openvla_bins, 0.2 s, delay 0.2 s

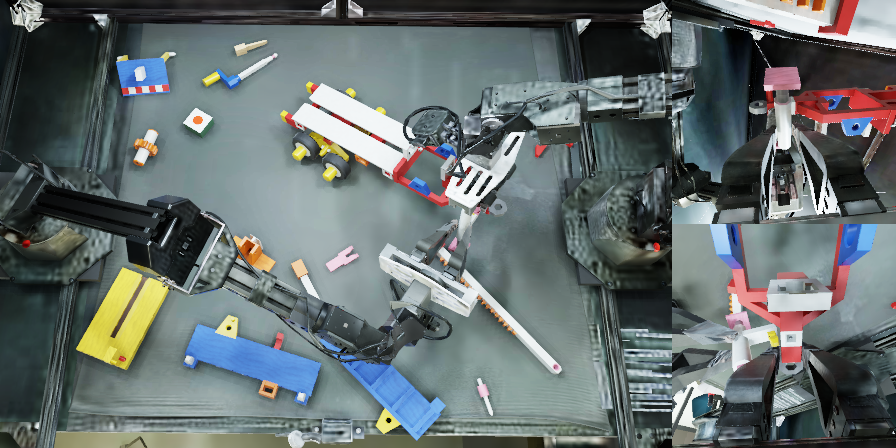R 225 -38 950, 14 45 88, 59 -75 28, 19. L 185 8 938, 56 -75 36, -82 -44 37, 14. Camera 993, 0 -35 -93

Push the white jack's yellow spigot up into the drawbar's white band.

128 129 128 128 128 128 0 126 126 122 127 127 127 0
